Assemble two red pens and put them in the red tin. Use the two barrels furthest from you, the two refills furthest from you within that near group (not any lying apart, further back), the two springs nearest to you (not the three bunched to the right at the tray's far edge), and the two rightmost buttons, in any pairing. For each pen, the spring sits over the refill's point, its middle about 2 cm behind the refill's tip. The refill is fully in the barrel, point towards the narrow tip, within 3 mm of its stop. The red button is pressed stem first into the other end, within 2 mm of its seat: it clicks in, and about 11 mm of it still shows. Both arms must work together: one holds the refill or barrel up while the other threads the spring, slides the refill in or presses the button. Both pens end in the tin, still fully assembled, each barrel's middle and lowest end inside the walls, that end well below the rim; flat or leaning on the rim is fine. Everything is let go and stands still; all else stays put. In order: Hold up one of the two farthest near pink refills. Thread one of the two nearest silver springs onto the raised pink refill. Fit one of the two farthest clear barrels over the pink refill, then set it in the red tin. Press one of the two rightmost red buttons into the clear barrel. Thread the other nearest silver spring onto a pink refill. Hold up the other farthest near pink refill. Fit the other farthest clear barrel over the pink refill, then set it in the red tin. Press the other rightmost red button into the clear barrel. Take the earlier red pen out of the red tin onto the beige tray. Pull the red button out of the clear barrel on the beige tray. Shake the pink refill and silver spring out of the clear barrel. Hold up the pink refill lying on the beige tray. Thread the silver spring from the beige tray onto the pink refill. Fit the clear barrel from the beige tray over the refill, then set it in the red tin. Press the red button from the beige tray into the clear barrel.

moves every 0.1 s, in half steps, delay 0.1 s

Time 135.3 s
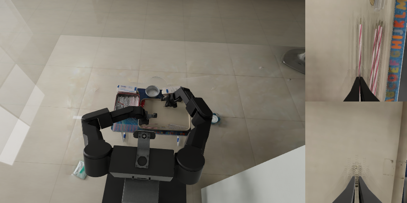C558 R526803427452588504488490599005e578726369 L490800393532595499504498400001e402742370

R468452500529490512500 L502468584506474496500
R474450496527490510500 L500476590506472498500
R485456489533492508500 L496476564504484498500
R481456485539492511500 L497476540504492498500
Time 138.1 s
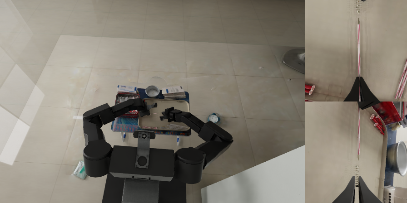C558 R518797411439562549486430570005e603740341 L491796406534594506518500402001e404739373

R499490508
R500494506
hold
hold
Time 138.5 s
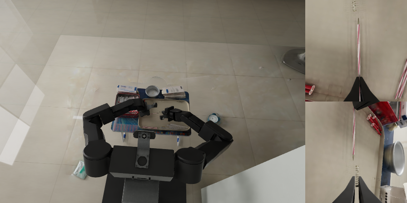C558 R517795412439561550486430570005e603740341 L491796406534594506518500402001e404739373

hold
R498502498
R496504494
R493504492
R493506490
R493506490
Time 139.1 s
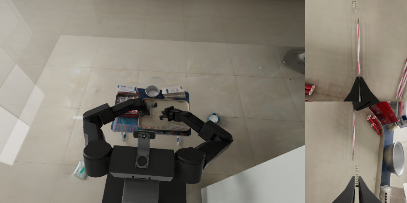C558 R517795412439561550486429569005e603740342 L491796406534594506518500402001e404739373

R495508490
R497508490
R497508490
R497508492
R497506492
R500504494
R500504496
R500506496
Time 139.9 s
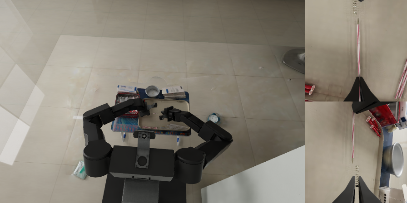C558 R516795411439561550486429569005e603740342 L491796406534594506518500402001e404739373

R502506498
R502506496
R502506498
R502504498
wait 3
R500502500
R500504498
hold
hold
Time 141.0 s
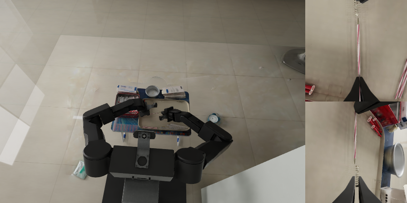C558 R516796411439561550486429569005e602741341 L491796406534594506518500402001e404739373

hold
hold
hold
hold
R498502500
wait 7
R500500498
hold
R502502498
hold
hold
hold
hold
hold
R500500498
R498500498
R496500496
R492498497
R486498495
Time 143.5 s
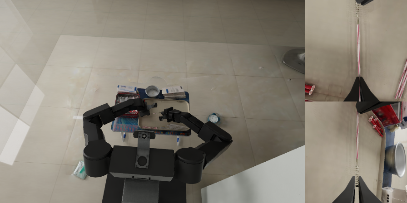C558 R516796410440562551486429569005e602741341 L491796406534594506518500402001e404739373

R480496493
R473496492
R480496493
R486496497
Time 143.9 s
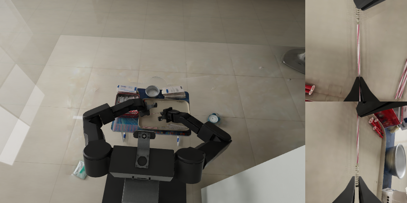C558 R514796410440561551486429569005e601742341 L491796406534594506518500402001e404739373

R492496497
R492496497
R492496499
R492496497
R492496499
R494498498
R496498498
hold
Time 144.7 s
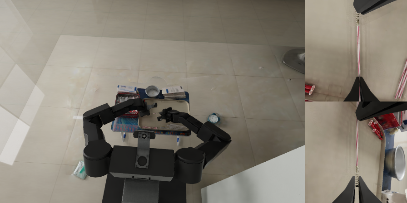C558 R513796410440561551486429569005e601742342 L491796406534594506518500402001e404739373

hold
R488498497
R478498495
R472498494
R484500495
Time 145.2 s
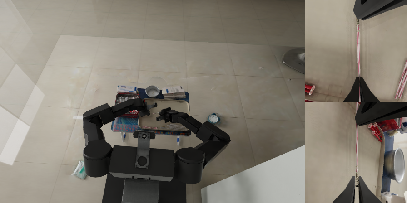C558 R510796409439561551486429569005e600743342 L491796406534594506518500402001e404739373

R490502497
R490502497
R484502495
R482502493
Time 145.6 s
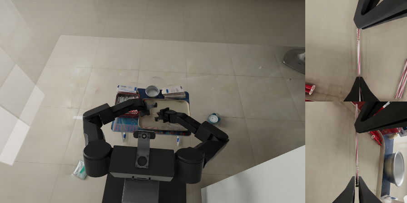C558 R508796409440561551486429569005e599744343 L491796406533594506518500402001e404739373

R482502495
R488502495
R494500496
R494502496
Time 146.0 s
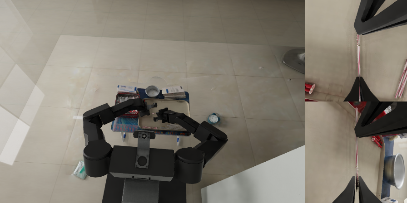C558 R507796409440561551486429569005e597745344 L491796406533594506518500402001e403739373

R494500496
R494500496
R494500496
R494500496
R494502496
R494502496
R496500496
R496500498
R496502496
R496500498
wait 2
R498500498500500502514
R498500498500500502514
R504502500500500498509
R521504511
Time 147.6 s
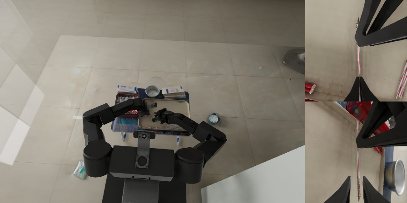C558 R503795407437560549486429569017e597746344 L490796406533594507518500402001e403739373

R525502514502504496500
R521500513
R545494509
R571490505
R586492494488510497500
